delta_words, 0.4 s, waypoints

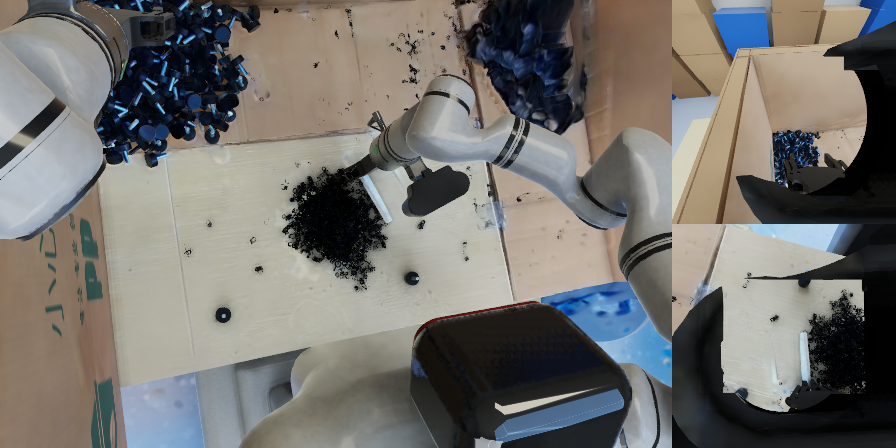R 253 847 183, 0 100 -1, -88 0 -47, 8. L -87 485 239, -1 82 57, 100 -1 3, 62. Camera 857, 24 97 10, 97 -24 0

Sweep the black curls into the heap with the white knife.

R right 27 up 19 near 2 tipaway 0 close 8
